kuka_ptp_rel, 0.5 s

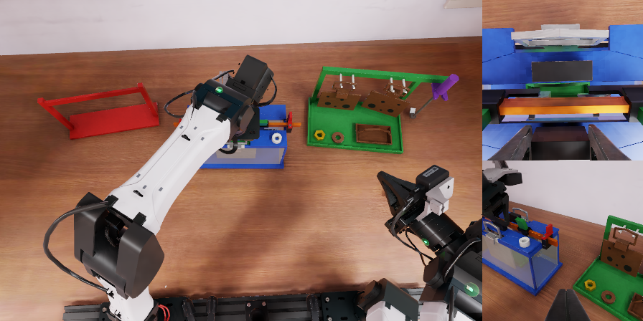R joints -38 33 29 -25 -65 -27, 233 -238 253, 85 48 -21, 49 -87 0, 0. L joints -34 113 102 -61 -10 -29, 393 31 161, 35 -2 -94, -4 -100 0, 36. Camera 72 27 797, 35 -1 -94, -4 -100 0

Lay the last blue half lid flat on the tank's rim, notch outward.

L: PTP_REL {A1 0.62, A2 -0.08, A3 -0.17, A4 -0.66, A5 0.64, A6 0.64}
L: GRIP(0.0)
